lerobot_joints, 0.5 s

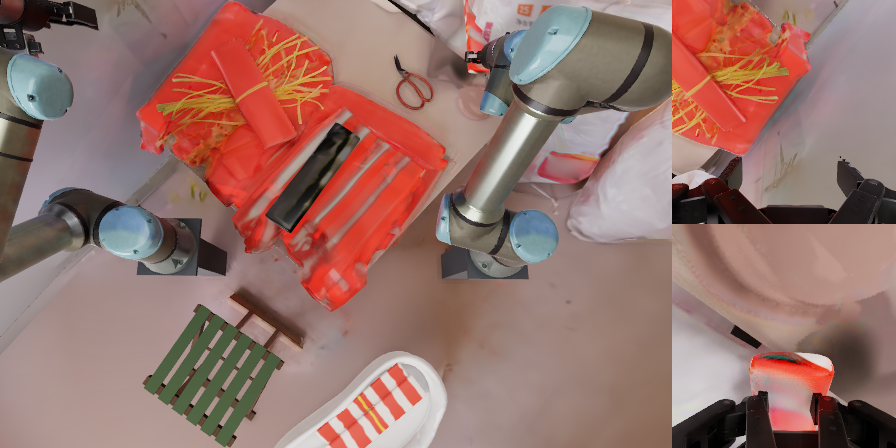R joints 74 -64 130 -186 -83 -13, 585 -441 18, 51 0 -86, 0 100 -1, 37. L joints 72 -126 112 -103 -82 -15, 374 507 418, 46 1 -89, 0 100 1, 88. Camera -171 -15 1084, 22 0 -98, 1 -100 0
{"right_j1.pos": 74.3, "right_j2.pos": -64.3, "right_j3.pos": 130.2, "right_j4.pos": -186.0, "right_j5.pos": -82.7, "right_j6.pos": -13.3, "right_grip.pos": 43, "left_j1.pos": 71.5, "left_j2.pos": -126.2, "left_j3.pos": 112.4, "left_j4.pos": -102.9, "left_j5.pos": -81.6, "left_j6.pos": -15.5, "left_grip.pos": 100}

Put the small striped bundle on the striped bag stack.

{"right_j1.pos": 73.6, "right_j2.pos": -65.9, "right_j3.pos": 132.4, "right_j4.pos": -185.7, "right_j5.pos": -82.3, "right_j6.pos": -13.8, "right_grip.pos": 0, "left_j1.pos": 71.5, "left_j2.pos": -126.2, "left_j3.pos": 112.4, "left_j4.pos": -102.9, "left_j5.pos": -81.6, "left_j6.pos": -15.5, "left_grip.pos": 100}
